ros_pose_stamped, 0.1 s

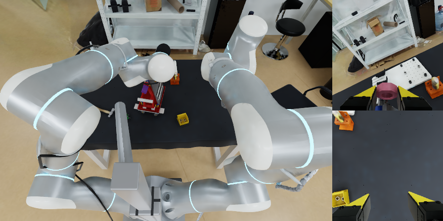R 519 -329 251, 17 3 -99, 19 -98 0, 48. L 648 3 293, 80 10 -59, -18 -90 -39, 25. Camera -115 -42 965, 55 -1 -84, 1 -100 2
right_pose: {position: {x: 0.5189, y: -0.3294, z: 0.2506}, orientation: {x: -0.992, y: -0.095, z: -0.086, w: 0.008}}
right_gripper: {position: 0.0480}
left_pose: {position: {x: 0.6479, y: 0.0033, z: 0.2934}, orientation: {x: -0.876, y: 0.172, z: -0.429, w: 0.139}}
left_gripper: {position: 0.0253}

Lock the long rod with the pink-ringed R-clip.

right_pose: {position: {x: 0.5191, y: -0.3293, z: 0.2506}, orientation: {x: -0.992, y: -0.095, z: -0.086, w: 0.007}}
right_gripper: {position: 0.0482}
left_pose: {position: {x: 0.6482, y: 0.0034, z: 0.2931}, orientation: {x: -0.876, y: 0.172, z: -0.429, w: 0.140}}
left_gripper: {position: 0.0438}
